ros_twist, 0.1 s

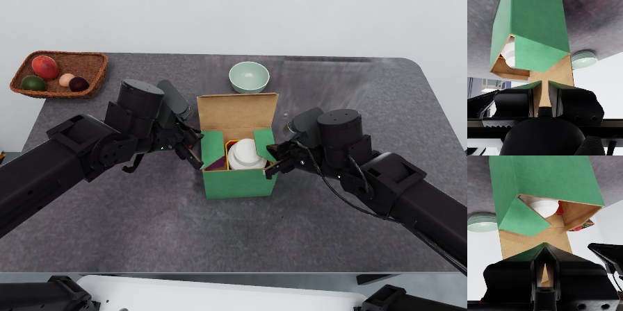R 309 -81 219, 55 59 -58, -61 77 21, 0. L 332 75 230, 52 -54 -66, 76 65 7, 10. Camera -18 5 717, 53 -1 -85, 2 -100 3

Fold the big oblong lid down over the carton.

right_twist: {linear: {x: -0.071, y: 0.109, z: -0.035}, angular: {x: 0.65, y: 1.16, z: -1.28}}
right_gripper: {position: 0.015}
left_twist: {linear: {x: 0.139, y: 0.134, z: 0.117}, angular: {x: -0.33, y: 0.20, z: -1.47}}
left_gripper: {position: 0.023}
